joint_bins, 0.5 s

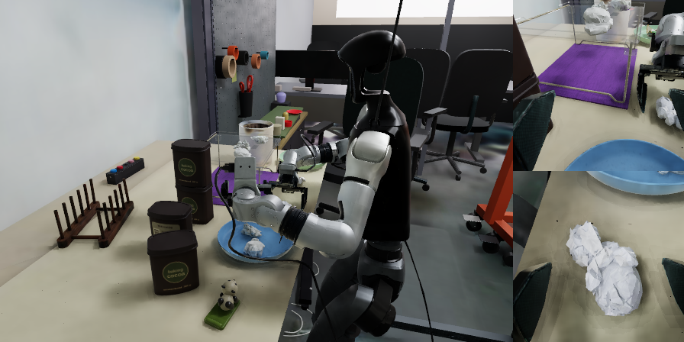R joints -28 -41 32 -1 13 11 65, 215 -24 18, -12 83 -54, 99 14 -1, 85. L joints -17 43 8 -8 -34 18 -68, 286 109 140, 33 -93 -16, -94 -33 0, 85. Camera -10 859 506, 31 -87 -38, -94 -34 0

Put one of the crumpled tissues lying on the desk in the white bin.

128 131 131 128 124 128 124 131 128 128 128 128 128 128 128 253
